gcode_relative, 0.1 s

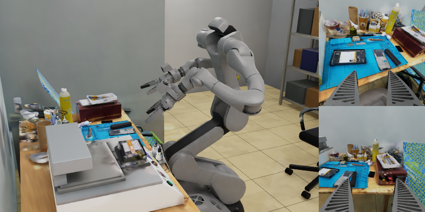R 356 -252 178, 93 1 -35, 1 -100 0, 119. L 439 69 134, 63 -36 -69, -35 -92 15, 85. Camera 952 1694 814, -31 -89 -34, -94 33 0

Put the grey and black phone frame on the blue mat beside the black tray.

T2 G91 G1 X6.2 Y-13.1 Z-3.6 A0.9 B1.3 C-0.7 S85.8
